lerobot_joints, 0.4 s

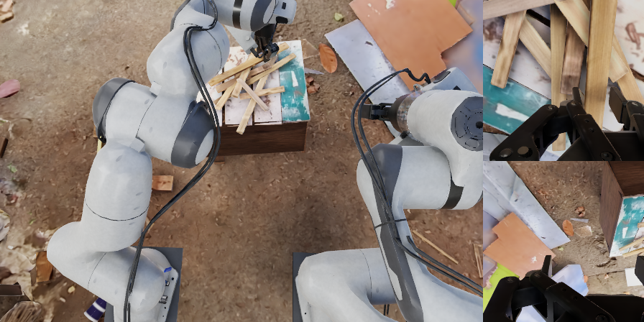R joints 6 -66 -15 -160 -16 124 1, 345 -320 639, 48 -1 -88, 1 100 0, 88. L joints -26 39 2 -79 -9 116 36, 645 -56 390, -8 -8 -99, 84 54 -11, 36. Camera -37 -22 1402, 32 2 -95, 4 -100 -1
{"right_j1.pos": 6.3, "right_j2.pos": -65.6, "right_j3.pos": -15.2, "right_j4.pos": -159.9, "right_j5.pos": -15.7, "right_j6.pos": 124.0, "right_j7.pos": 1.2, "right_grip.pos": 100, "left_j1.pos": -26.0, "left_j2.pos": 39.4, "left_j3.pos": 2.4, "left_j4.pos": -79.3, "left_j5.pos": -9.2, "left_j6.pos": 115.8, "left_j7.pos": 35.9, "left_grip.pos": 41}

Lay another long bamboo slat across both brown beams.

{"right_j1.pos": 6.3, "right_j2.pos": -65.6, "right_j3.pos": -15.2, "right_j4.pos": -159.9, "right_j5.pos": -15.7, "right_j6.pos": 124.0, "right_j7.pos": 1.2, "right_grip.pos": 100, "left_j1.pos": -26.0, "left_j2.pos": 40.1, "left_j3.pos": 2.1, "left_j4.pos": -81.1, "left_j5.pos": -9.2, "left_j6.pos": 120.0, "left_j7.pos": 36.6, "left_grip.pos": 41}
